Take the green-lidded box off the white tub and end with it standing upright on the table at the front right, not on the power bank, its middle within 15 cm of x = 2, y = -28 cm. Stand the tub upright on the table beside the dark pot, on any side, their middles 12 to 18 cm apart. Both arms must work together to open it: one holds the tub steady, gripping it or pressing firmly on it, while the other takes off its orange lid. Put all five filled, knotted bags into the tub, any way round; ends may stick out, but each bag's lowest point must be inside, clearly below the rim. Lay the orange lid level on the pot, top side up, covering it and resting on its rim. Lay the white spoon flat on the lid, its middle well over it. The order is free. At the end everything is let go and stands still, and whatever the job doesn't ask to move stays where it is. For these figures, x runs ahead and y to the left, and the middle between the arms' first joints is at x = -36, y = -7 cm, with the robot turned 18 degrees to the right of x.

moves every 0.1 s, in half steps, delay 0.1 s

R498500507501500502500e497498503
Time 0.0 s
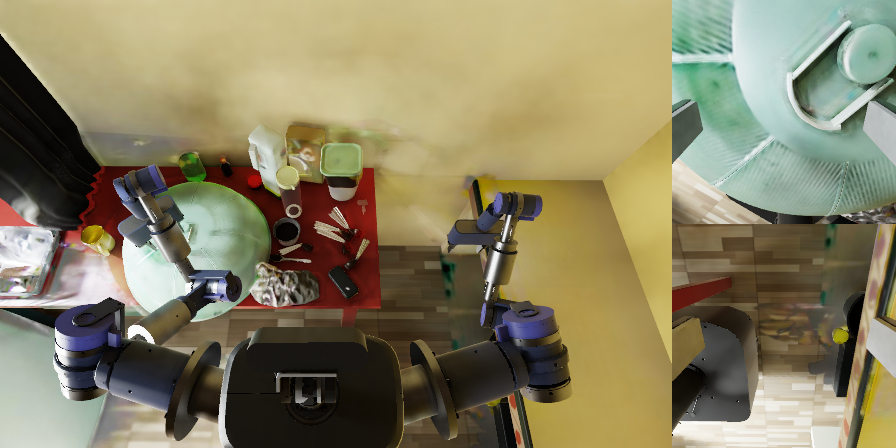C563 R614796376499600501600501501090e622780318 L374779376497600505575499566090e410769334

R493502523501502508500e492496513
R482502550501504516500e483490526
R471500574503506524500e475484539
R458498593506506532500e468478550
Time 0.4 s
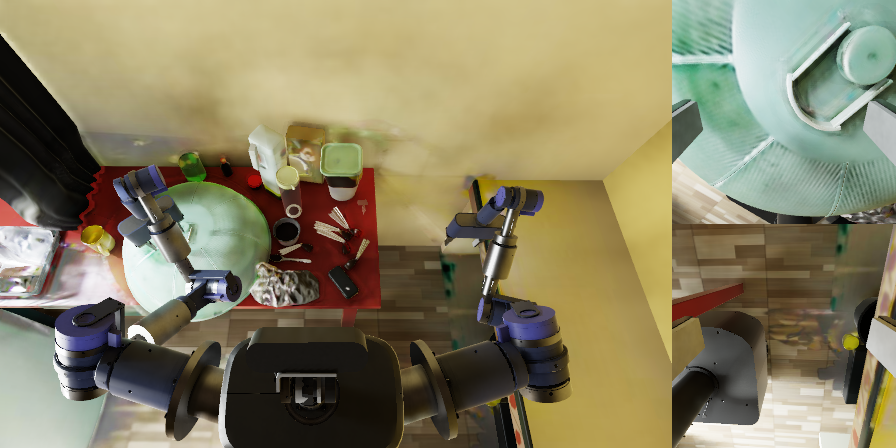C563 R611796387489599503599511499090e618777323 L374779376497600505575499566090e410769334

R446494607506506538500e462470558
R431488620505506542500e456462566
R416480625506504546500e453456569
R401470626507504550500e452450568
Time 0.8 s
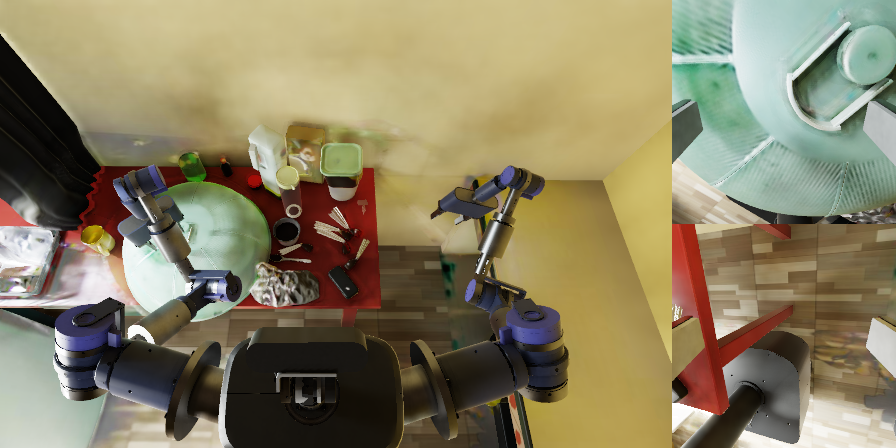C563 R596794412460591508591541497090e610770336 L374779376497600505575499566090e410769334

R390458623508504552500e452446566
R379448616506502553500e453442563
R373438603504500551500e455438558
R373430588504500547500e459440551
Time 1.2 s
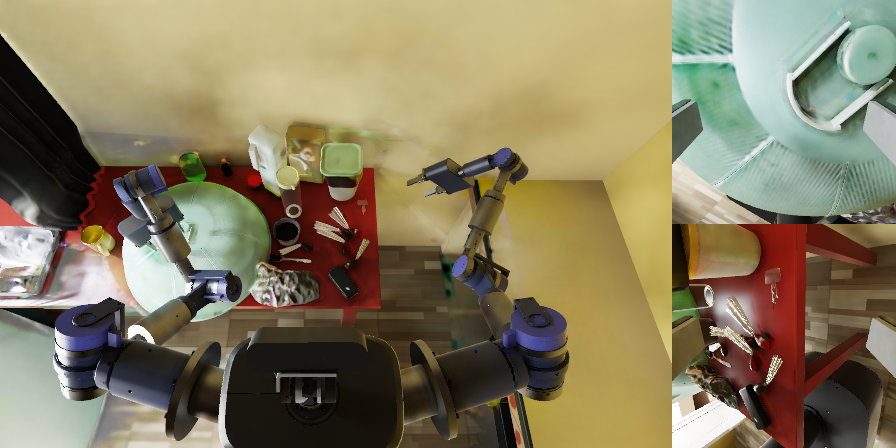C563 R571784437429570513570571499090e600758348 L374779376497600505575499566090e410769334

R377426575503500543500e463444541
R388428558501498537500e469450535
R406436542499498532500e476456529
R431450528499498523500e483468518
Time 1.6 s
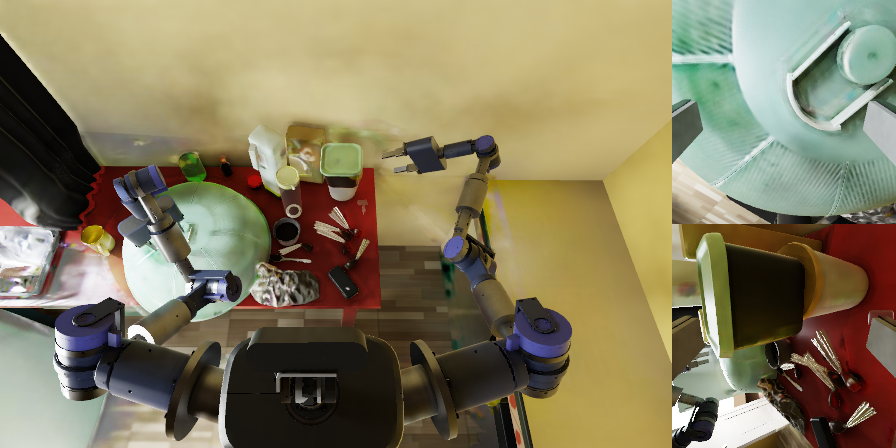C563 R548770450413547514548588501090e594748356 L374779376497600505575499566090e410769334

R460470513498500513500e490482509
R487488504e497496503
hold
hold
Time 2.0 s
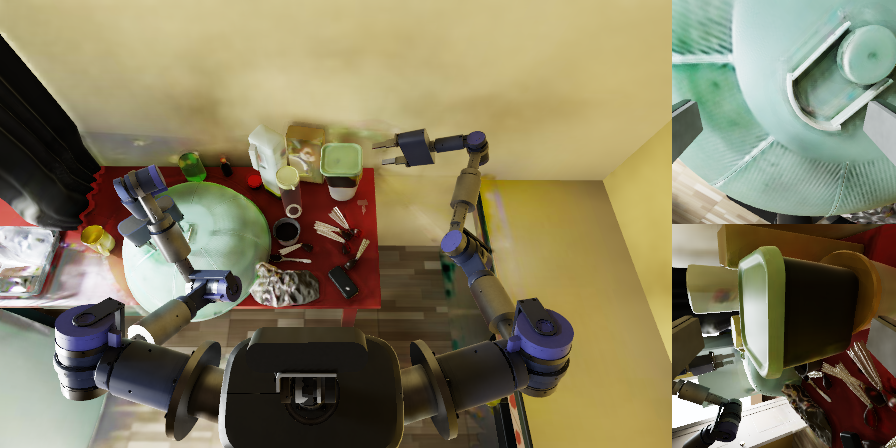C563 R542765452410542513543590501090e591744358 L374779376497600505575499566090e410769334

R501504497
R501504497
hold
R472510498498496501500e492494502
R416528493496488501500e477482507
R402532489496488499500e473480507
R447514492498494501500e484490503
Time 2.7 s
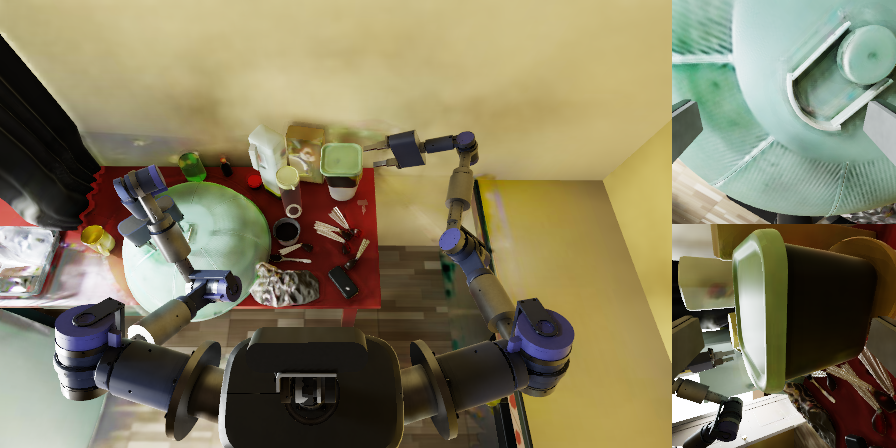C563 R528771450410542506542591501090e589743359 L374779376497600505575499566090e410769334

R489502497
hold
hold
hold
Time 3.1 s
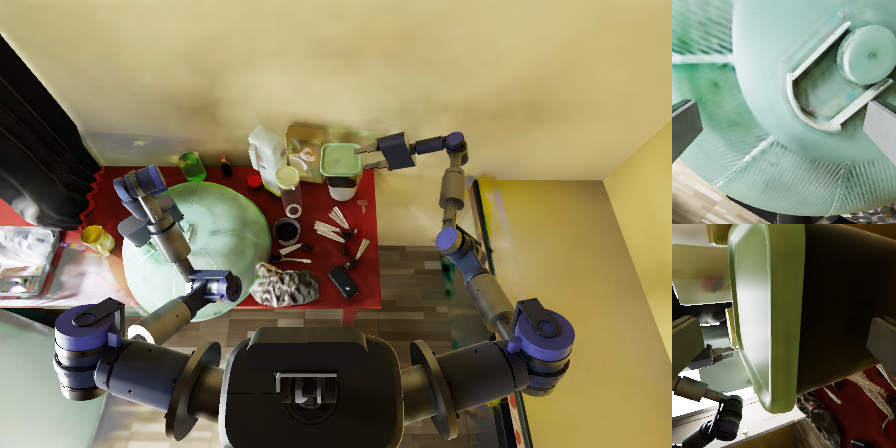C563 R527770450409542506542591501090e587742359 L374779376497600505575499566090e410769334

R497502499500500500460
R496502499499500498460
R496502499497500499468
R496500499498500501486
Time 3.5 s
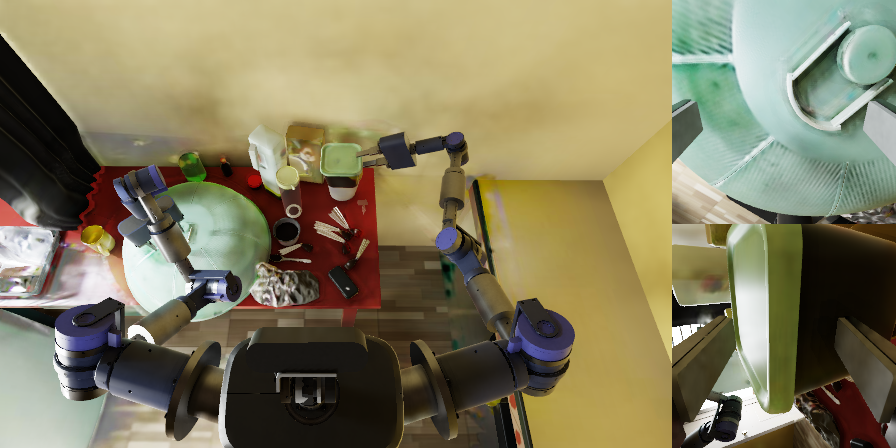C563 R527771450410542506543590501047e587742359 L374779376497600505575499566090e410769334

R496498499500500500494
R496500499
hold
hold
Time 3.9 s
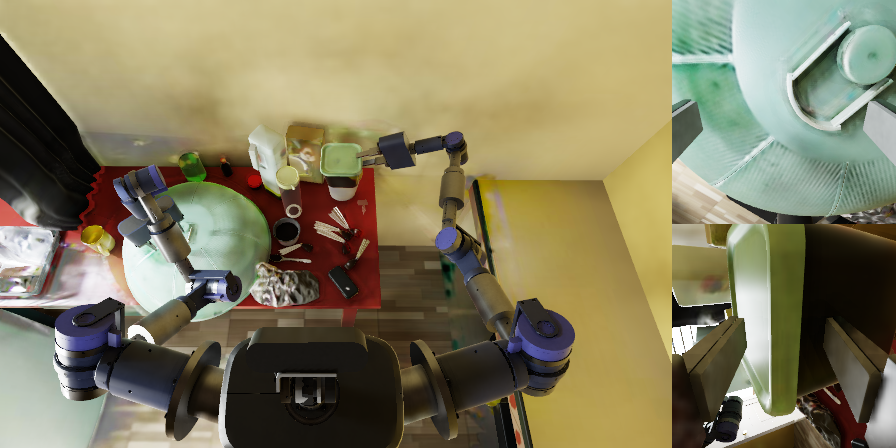C563 R527771450410543506543590501042e587742359 L374779376497600505575499566090e410769334

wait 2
R500500500500500500460
R500500500500500500460
R500500500501500502476
R500502500500500500483
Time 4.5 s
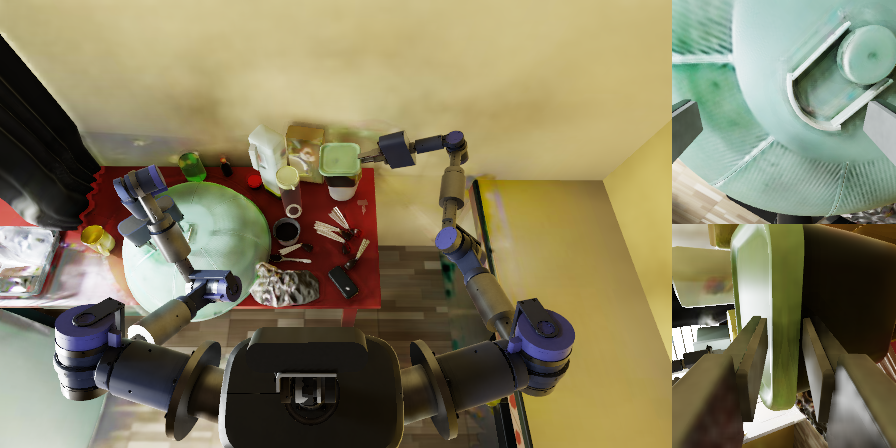C563 R527770450410542506542591501019e587742359 L374779376497600505575499566090e410769334

R500500500500500500483
R501500502500500500483
hold
hold
hold
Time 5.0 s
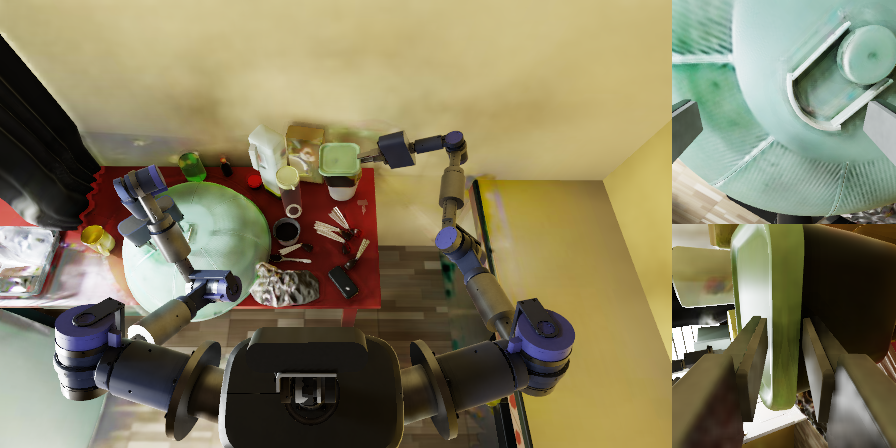C563 R527770450409542506542591501019e588742359 L374779376497600505575499566090e410769334

hold
R504486499500500515490
R506472500500498527490
R510464491499500530490
R512458484500500527490
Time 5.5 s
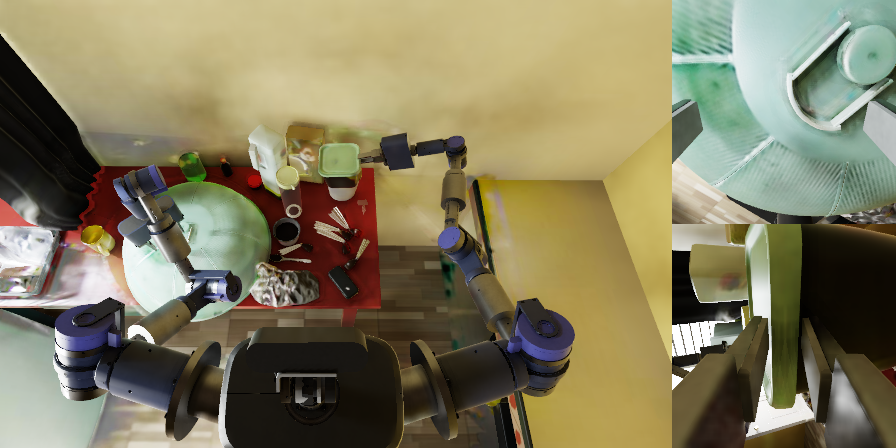C563 R528767449405529506529596501017e588744358 L374779376497600505575499566090e410769334

R518450457500500515490
R522446430
R508468453
R498492488
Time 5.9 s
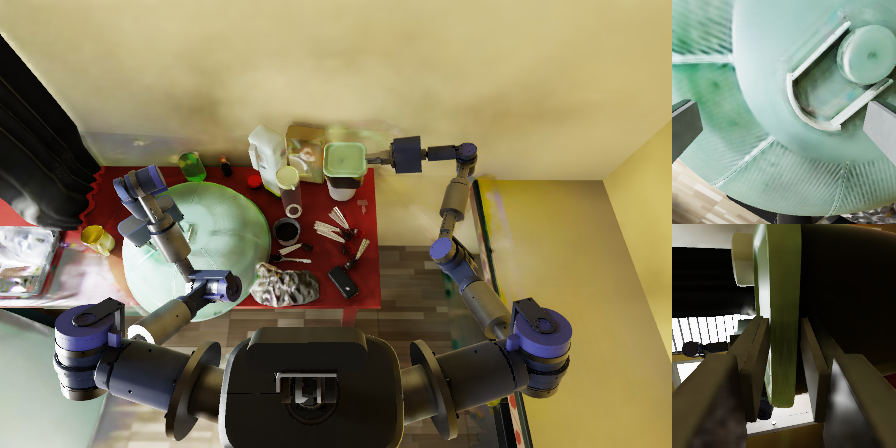C563 R531758439403523505523597501017e584749354 L374779376497600505575499566090e410769334

hold
hold
R505520475502492499490e508512493
R515576409505472494490e529544472
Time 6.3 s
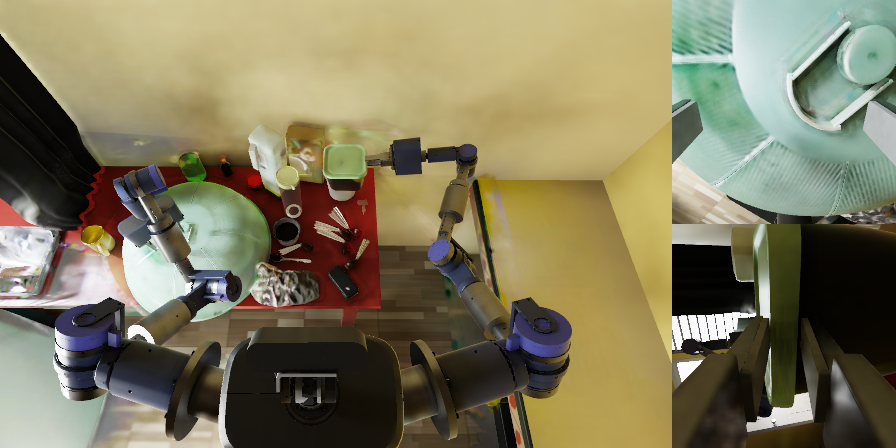C563 R531761435403523500523597504017e586755349 L374779376497600505575499566090e410769334

R535638325503450491490e554578445
R563670268500436494490e572596423
R582660250496432499490e577592413
R587620277491442505490e571574419
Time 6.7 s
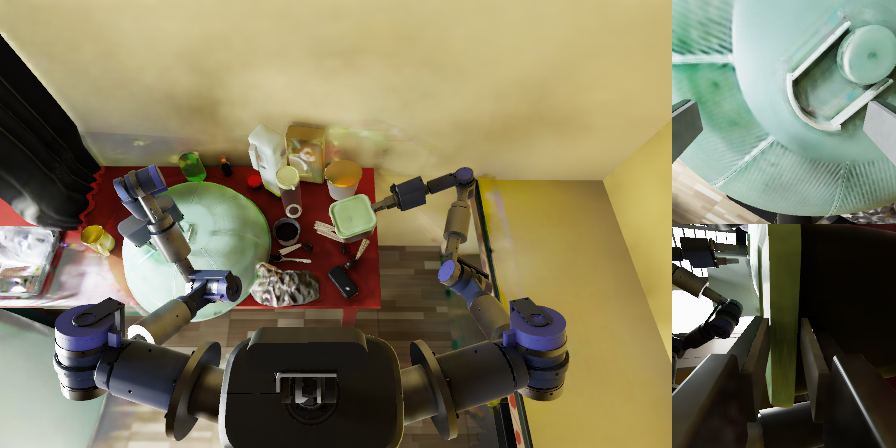C563 R542790394411526462522596515016e595766340 L374779376497600505575499566090e410769334

R565570354491464505490e547546443
R528526443494488502490e519518475
R505504490
hold
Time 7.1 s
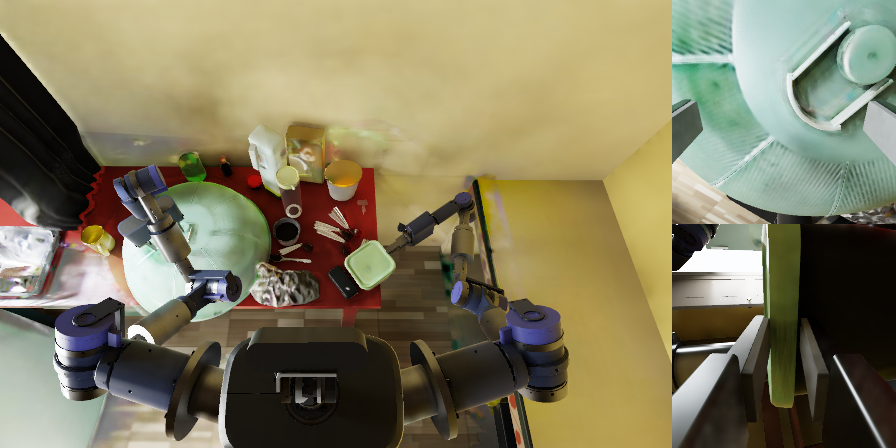C563 R550799375418523448518597514016e602774331 L374779376497600505575499566090e410769334

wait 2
R502504499
R504510501501500502490
R504510501
R503510501499500503490
R503508501
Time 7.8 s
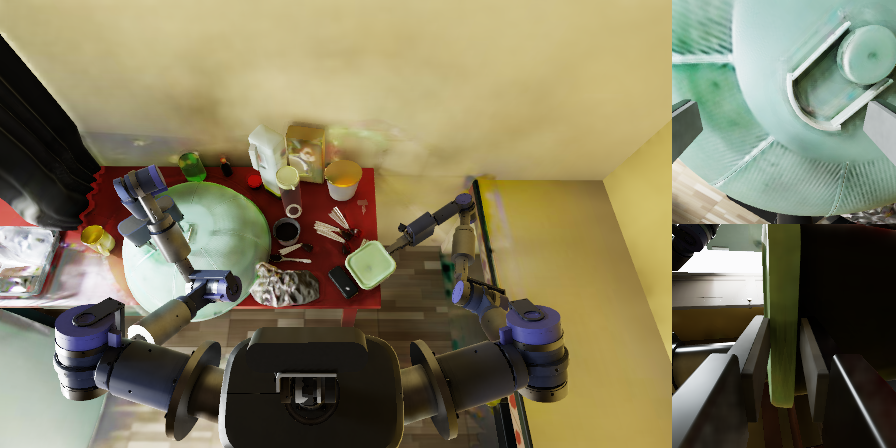C563 R551801375417521448517598513016e603774331 L374779376497600505575499566090e410769334

R503508501
R503508501
R503506501498498501490
R503506501
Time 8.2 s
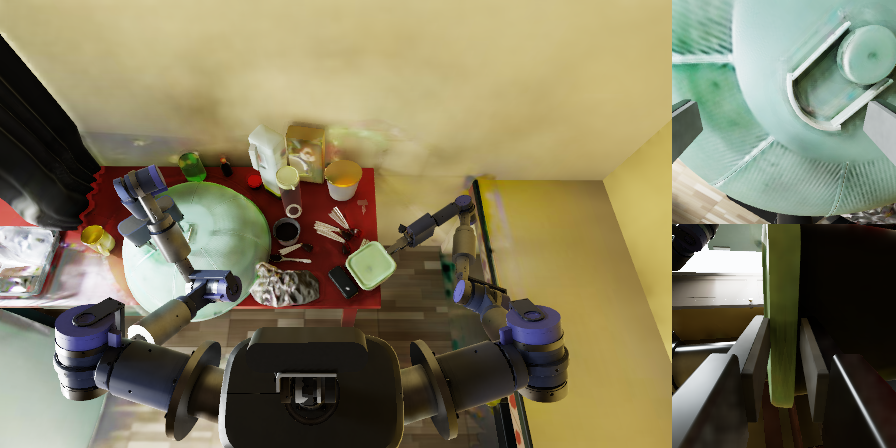C563 R551802375417521447516598513016e604773332 L374779376497600505575499566090e410769334

R503504501
hold
R503504501
R503504501501500502490
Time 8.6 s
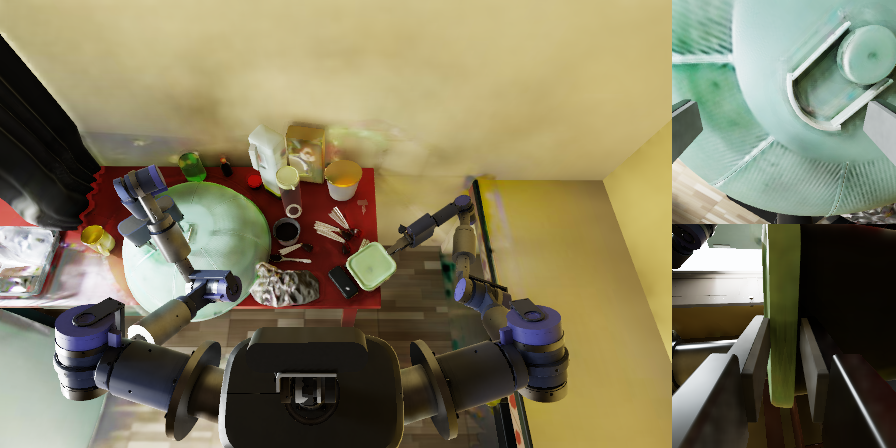C563 R551803375418521447516598513016e605773333 L374779376497600505575499566090e410769334

R502504499
R500504500
R501504502
R503506501499500503490
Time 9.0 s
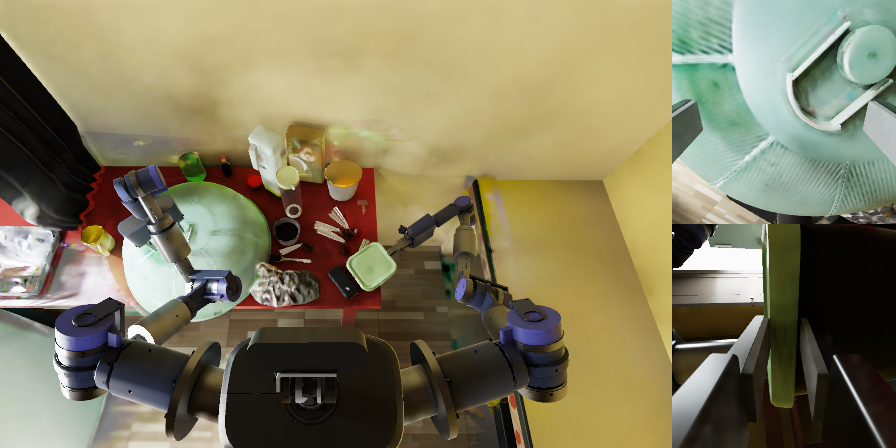C563 R552804375417520447515598512016e605772333 L374779376497600505575499566090e410769334

R503506501
R503504501
R502504499
R500504500
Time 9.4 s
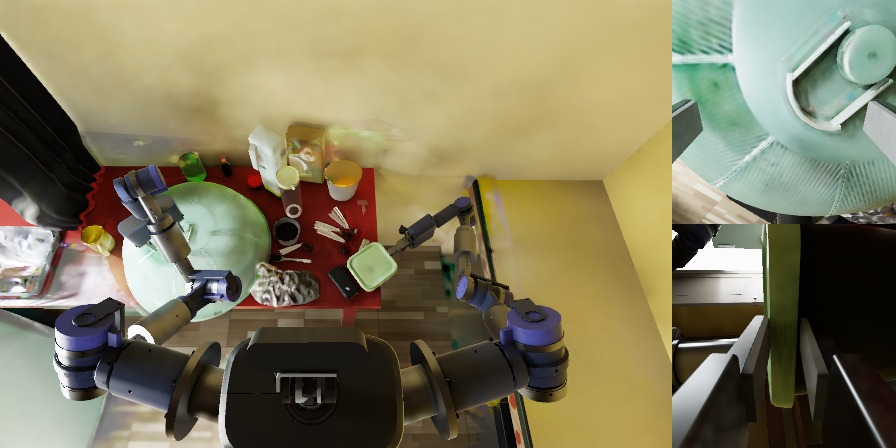C563 R552804376417518447514598511016e606772334 L374779376497600505575499566090e410769334

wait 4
R500502500500500500540
R501502502502500499540
R500502500500500500540
R500502500500500500540
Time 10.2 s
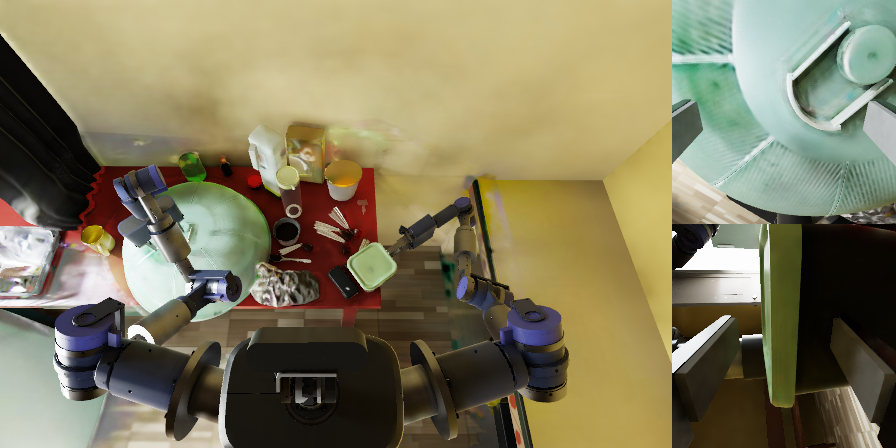C563 R552805376417518447514598512064e606772334 L374779376497600505575499566090e410769334

R500500500500500500526
R500500500500500500507
hold
hold
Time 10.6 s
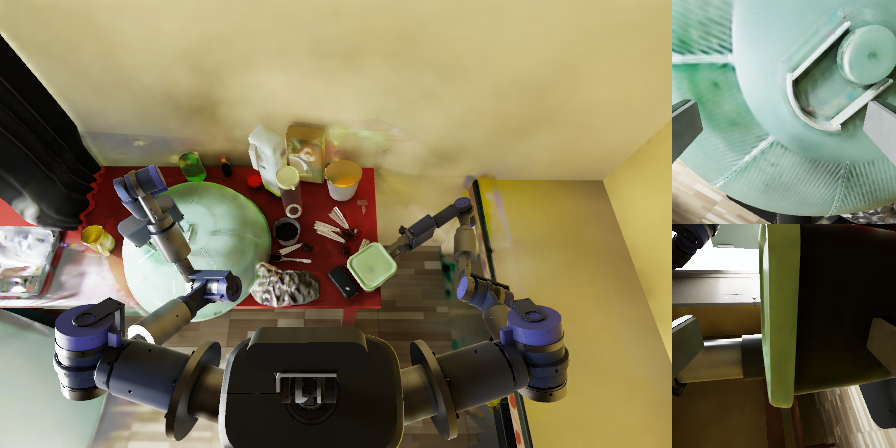C563 R553804376417518447514598512090e608771335 L374779376497600505575499566090e410769334

hold
R523482514
R547464529
R533474523
R509492508
hold
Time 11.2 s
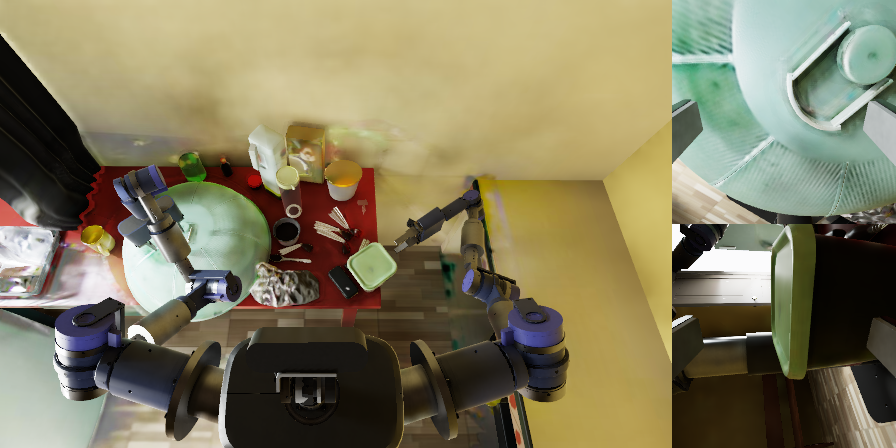C563 R558800380417519448514598513090e610769338 L374779376497600505575499566090e410769334

hold
R497502503503502501500e497502499
R486508515509504503500e496502499
R472516530521508506500e490500501
R460522546532512507500e484500501
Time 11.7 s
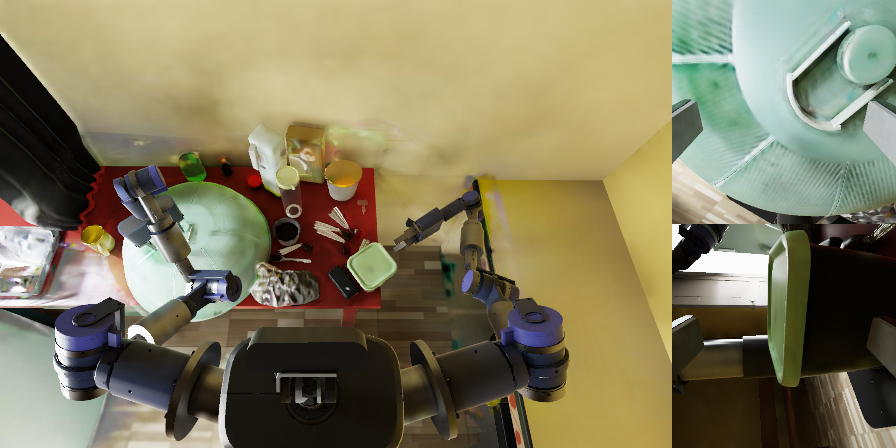C563 R555802383415521451513597519090e609769338 L374779376497600505575499566090e410769334

R450528562538514507500e478498503
R446532574544514507500e477496505
R443532585550516507500e475496506
R443532593556516505500e470496503
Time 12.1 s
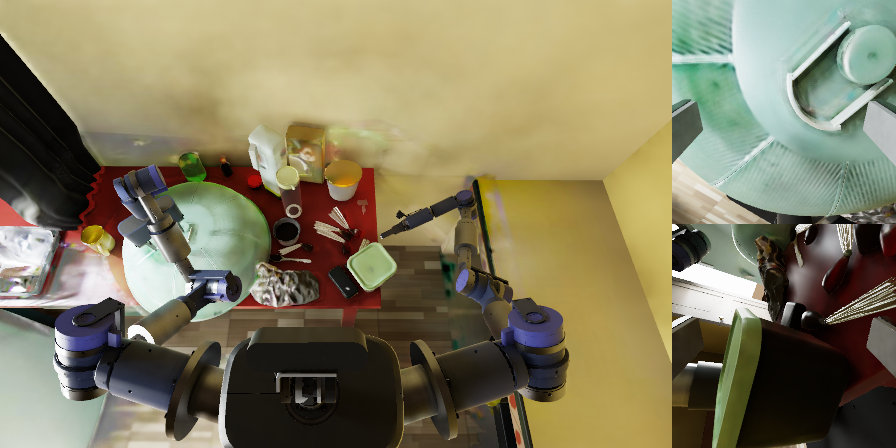C563 R545809399409529470511586550090e604768338 L374779376497600505575499566090e410769334

R445530599559516502500e467496502
R451528604560518498500e467496502
R458526606560516496500e466496500
R464522604558514492500e470494503
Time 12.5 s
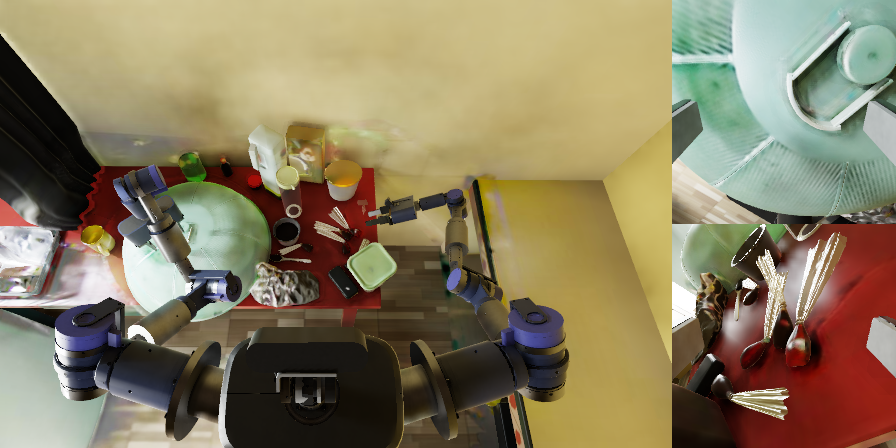C563 R535815421408538496519555581090e598768339 L374779376497600505575499566090e410769334

R471516599555514489500e471494501
R478514589551512488500e471496501
R485512580546510487500e475494502
R491508570538508488500e477494501
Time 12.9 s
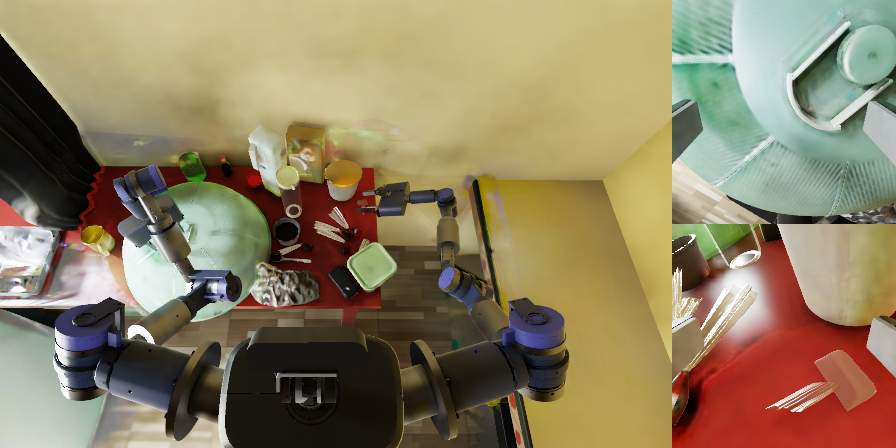C563 R530819440412543520530518594090e592767339 L374779376497600505575499566090e410769334

R495506556530508488500e482496502
R498502540522506491500e487498498
R498502521513502494500e491500499
R498500507e498500501
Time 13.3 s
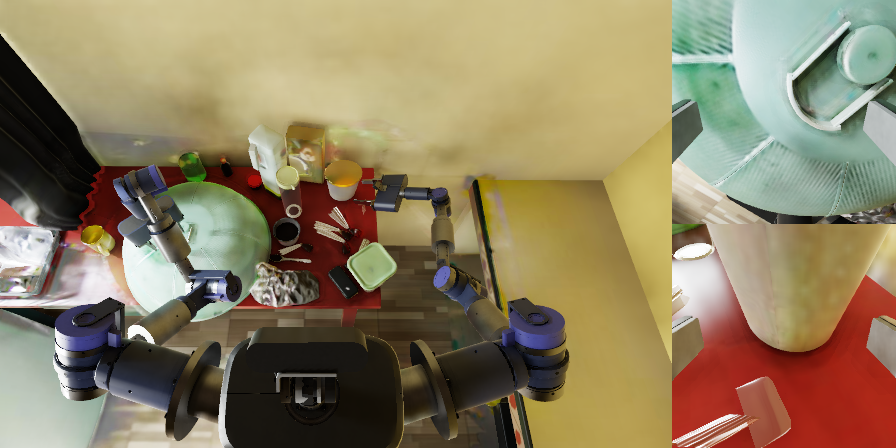C563 R530820449416544531534500594090e589766339 L374779376497600505575499566090e410769334

hold
hold
hold
hold
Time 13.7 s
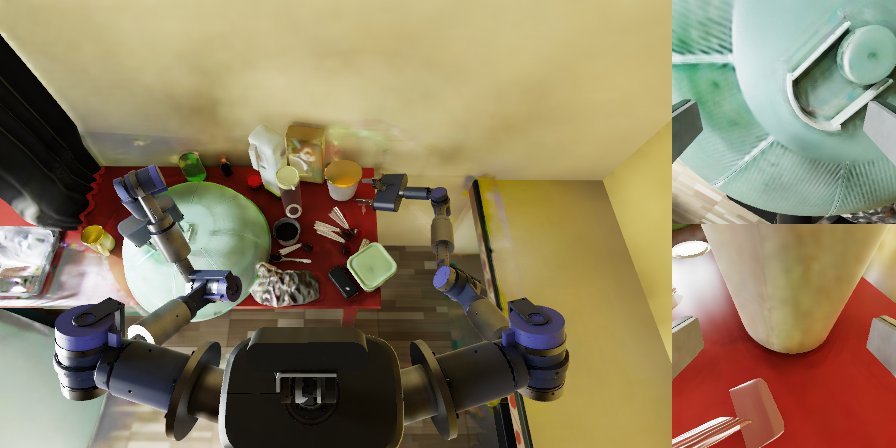C563 R529820449416544531534499594090e589764342 L374779376497600505575499566090e410769334

R492510509e501492510
R467528523e502470533
R443534526e502454547
R445518519e501462537
R473502508e501482516
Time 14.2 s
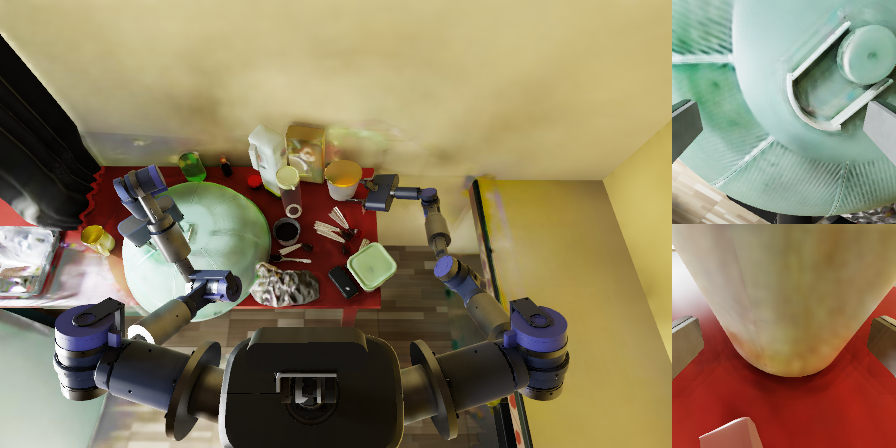C563 R519825452416544530534500594090e589760346 L374779376497600505575499566090e410769334

R494498502
hold
hold
hold
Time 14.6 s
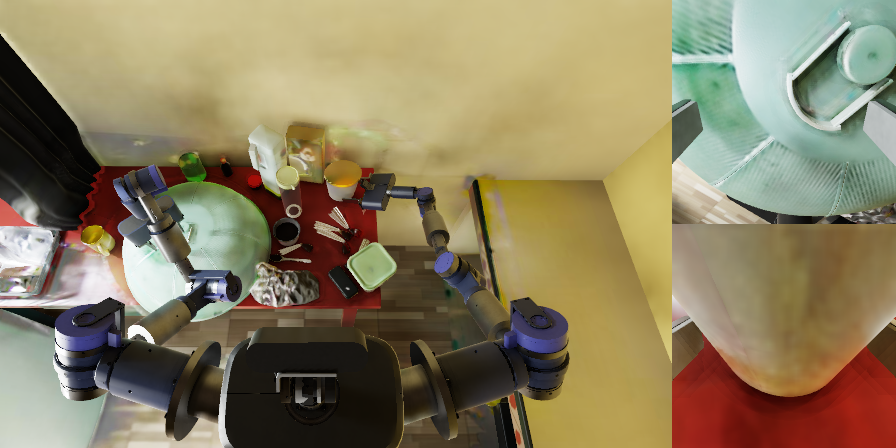C563 R519825453416544531534499594090e589758347 L374779376497600505575499566090e410769334

R500500500500500500481
R500500500500500500481
R500500500500500500486
R500500500500500500486
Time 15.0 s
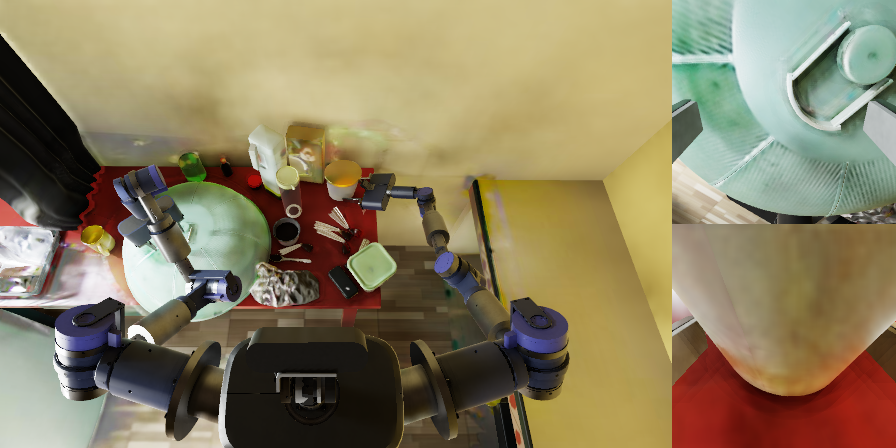C563 R519825453416544531534499594087e589758347 L374779376497600505575499566090e410770334

R500500500500500500486
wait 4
L499500504501502504500e499502496
L496502520506506513500e498510486
L497504539512514524500e496520474
L505504555516522531500e494528460
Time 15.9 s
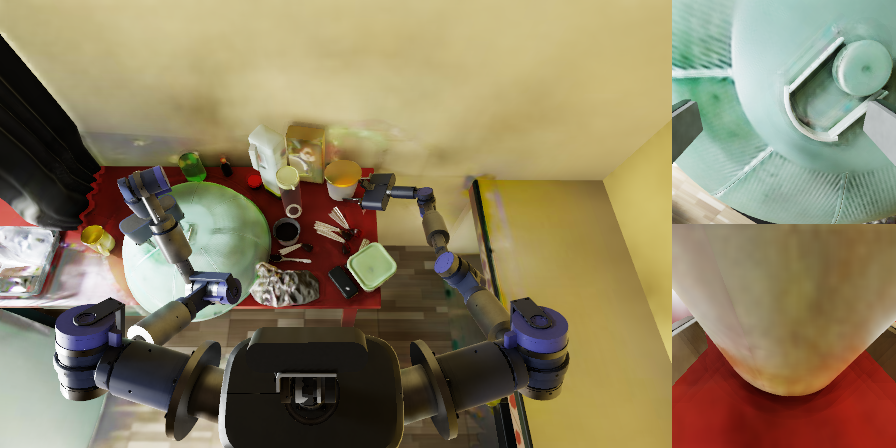C563 R519825453416544531534499594087e589758347 L373779381488599510578503563090e409772331

L522504571520530538500e493532450
L549506581525538540500e491536438
L587510582527544538500e492538429
L626516573527552533500e493536425
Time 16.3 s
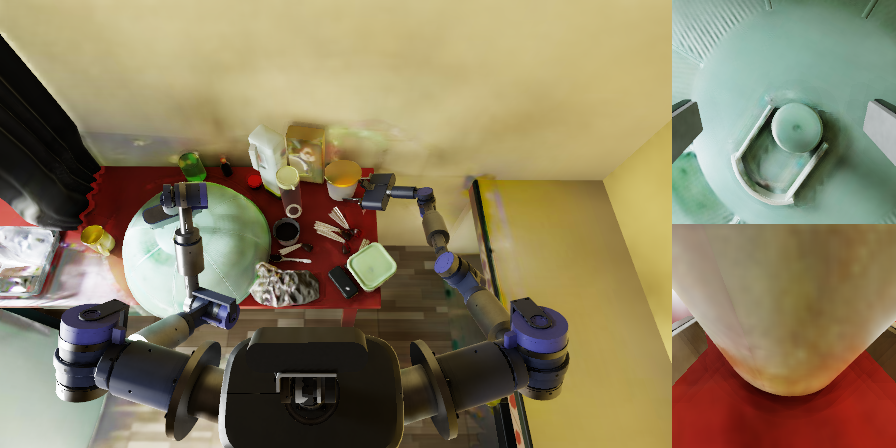C563 R519825453416544531534499594087e589758347 L383779398467588533589517543090e407778319

L664522560529558526500e493534418
L695532533527560519500e495530418
L715540503523562512500e497524419
L719544475518558505500e499520425
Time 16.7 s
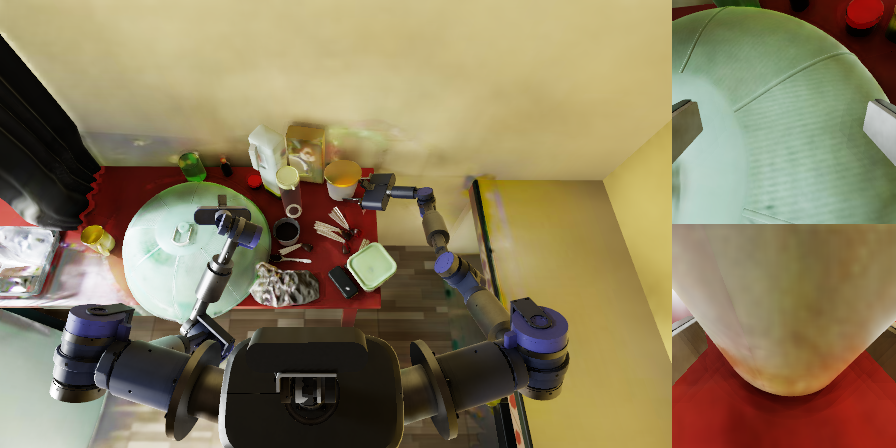C563 R519825453416544531534499594087e589758347 L423784406476573564596526506090e406784303

L707544451513552500500e500514433
L679538441510544497500e501510443
L634528445505534496500e501506456
L578518463503520497500e500504475
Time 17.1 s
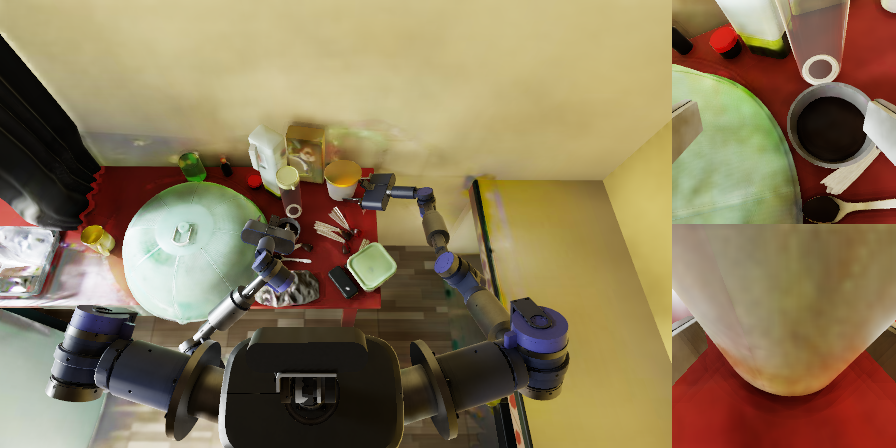C563 R519825453416544531534499594087e589758347 L460792396500568573594525477090e406787292

L531506484501508497500e499502490
L505502496
hold
hold
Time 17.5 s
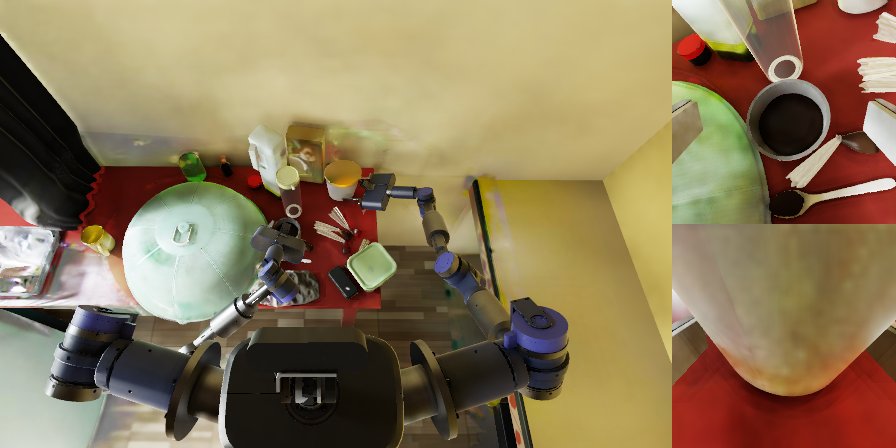C563 R519825453416544531534499594086e589758347 L465792394503568574593525473090e406787291

hold
L512492511505504503500e499498511
L543476537519516513500e491494538
L584458566535532525500e479488574
L617448585549546537500e468478604
L631454591559554548500e459466624
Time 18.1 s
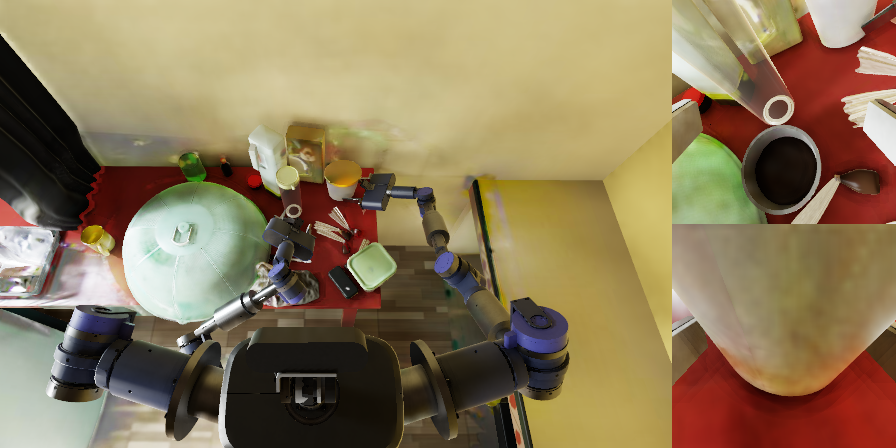C563 R519825453416544531534499594086e589758347 L481786405511551585580546462090e402784304

L629474589562558558500e456452631
L610504589560558565500e453440630
L575532592555554569500e453430622
L534552594546544567500e454428607
